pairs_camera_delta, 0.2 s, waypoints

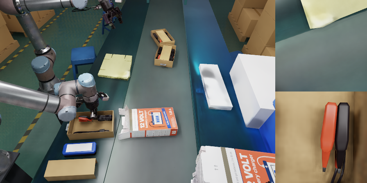R -256 155 1112, -1 70 71, -7 -71 70, 5. L -126 -427 1180, 44 78 45, 47 -62 62, 87. Camera 961, 0 -70 -71

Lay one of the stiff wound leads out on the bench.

R: position x=+2 y=+13 z=-14 grip=-1 | L: position x=+0 y=+0 z=+0 grip=+1
